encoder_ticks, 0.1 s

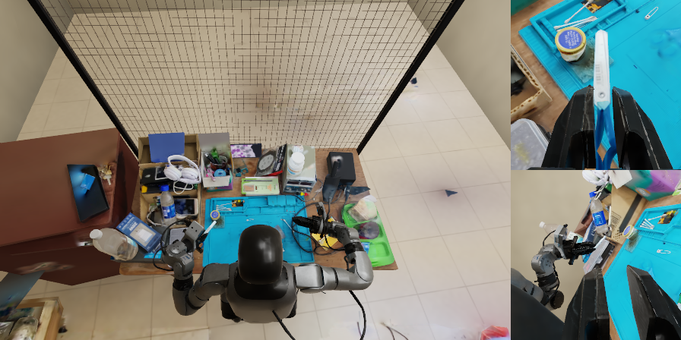R joints -11 -69 11 -1 93 40 63, 228 -132 152, 24 97 -1, 55 -14 -82, 17. L joints 13 33 46 -54 3 66 -82, 185 217 94, 62 -46 -63, -58 -81 1, 13. Camera -120 36 1118, 50 -1 -86, 1 -100 2
1927,1259,2172,2040,3110,2508,2760,17,2198,2424,2573,1434,2081,2795,1114,13

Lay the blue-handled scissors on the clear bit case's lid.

1927,1259,2172,2040,3110,2508,2760,18,2247,2395,2687,1527,2057,2680,1073,0
